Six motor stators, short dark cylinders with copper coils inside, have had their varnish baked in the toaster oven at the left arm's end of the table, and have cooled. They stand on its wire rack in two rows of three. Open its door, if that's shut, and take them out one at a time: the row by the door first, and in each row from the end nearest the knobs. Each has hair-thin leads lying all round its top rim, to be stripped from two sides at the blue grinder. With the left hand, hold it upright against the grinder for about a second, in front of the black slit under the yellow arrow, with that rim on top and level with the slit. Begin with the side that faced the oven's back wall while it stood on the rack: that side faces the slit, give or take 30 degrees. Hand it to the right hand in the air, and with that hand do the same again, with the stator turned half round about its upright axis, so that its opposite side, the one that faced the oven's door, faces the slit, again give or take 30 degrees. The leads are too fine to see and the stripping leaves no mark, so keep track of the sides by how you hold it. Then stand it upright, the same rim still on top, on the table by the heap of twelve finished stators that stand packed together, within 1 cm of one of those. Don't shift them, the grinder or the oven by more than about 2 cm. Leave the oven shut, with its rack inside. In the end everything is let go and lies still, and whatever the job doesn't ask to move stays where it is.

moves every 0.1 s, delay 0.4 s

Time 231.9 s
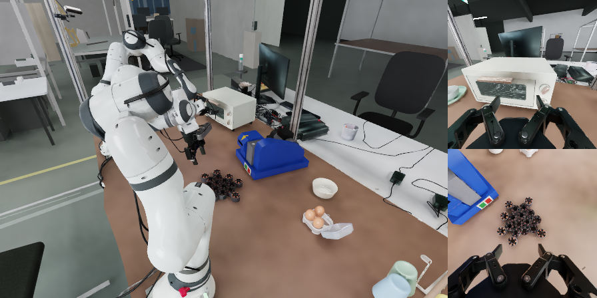C533 R473670486528595490466500406088e444553384 L485668636563529572576499435088e371560622

hold
R501501501
R501501502
R502501502
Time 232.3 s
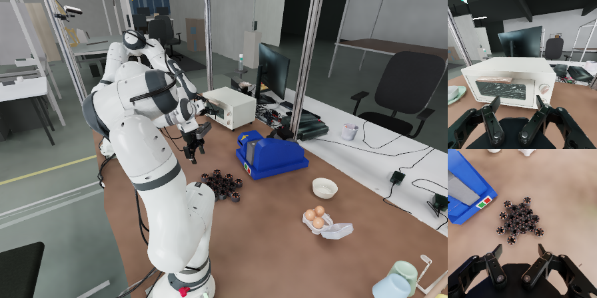C533 R472668485526596490465500406088e448551383 L485668636563529572576499435088e371560622

R502501502
R502501502
R502501502
R502501502
R502501502
R502501502
R502501502
R501500502
R501499502
R500499503
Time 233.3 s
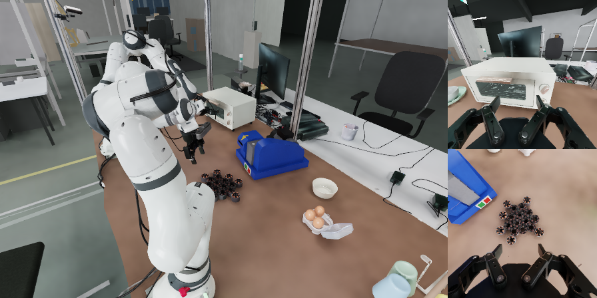C533 R472669485526596490465499406088e448551382 L485668636563529572576500435088e371560622

R500499503
R500499502
hold
hold
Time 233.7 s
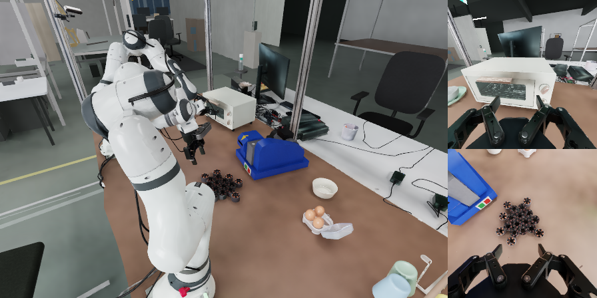C533 R472669485528596489465500406088e447552383 L485668636563529572576500435088e371560622

hold
hold
hold
hold
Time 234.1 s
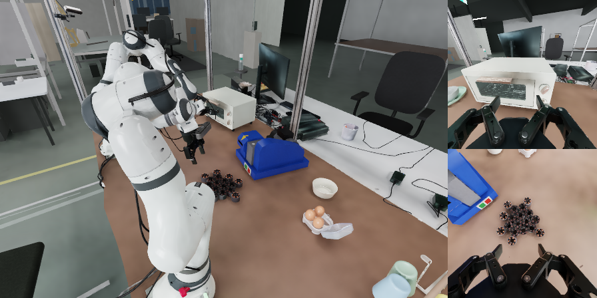C533 R472669485528596490465500406088e447552383 L485668636563529572576500435088e371560622

hold
hold
hold
hold
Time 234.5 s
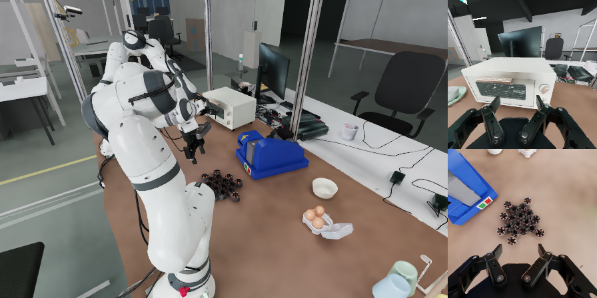C533 R472669485528596490465500406088e447552383 L485668636563529572576500435088e371560622

hold
hold
hold
hold
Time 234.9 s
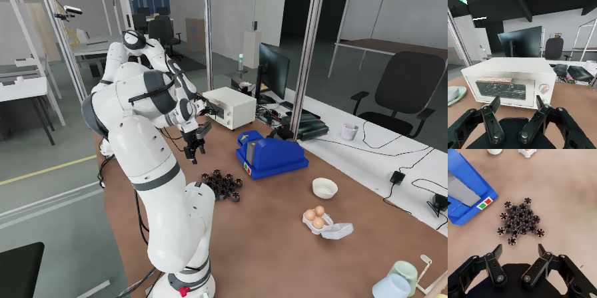C533 R473669485528596490465500406088e447552383 L485668636563529572576500435088e371560622

done
